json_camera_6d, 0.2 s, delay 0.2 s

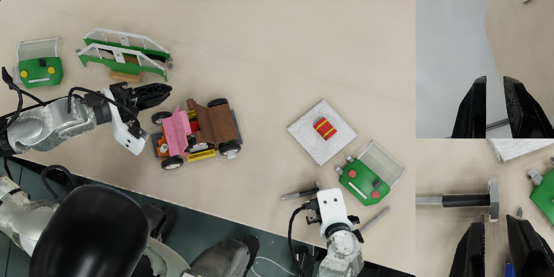R 258 138 899, 1 -47 88, 96 -24 -13, 20. L -75 -78 714, 87 -27 42, -29 40 87, 16. Camera 928, 0 -30 -95
{"right": {"position": [0.258, 0.138, 0.899], "rotation": [-0.270, -0.851, -0.449, 0.963, -0.236, -0.133], "gripper": 0.020}, "left": {"position": [-0.075, -0.078, 0.714], "rotation": [0.402, 0.876, -0.267, -0.292, 0.399, 0.869], "gripper": 0.016}}

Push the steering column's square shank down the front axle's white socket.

{"right": {"position": [0.258, 0.134, 0.914], "rotation": [-0.276, -0.855, -0.439, 0.961, -0.241, -0.136], "gripper": 0.019}, "left": {"position": [-0.075, -0.078, 0.714], "rotation": [0.401, 0.877, -0.266, -0.293, 0.398, 0.869], "gripper": 0.016}}
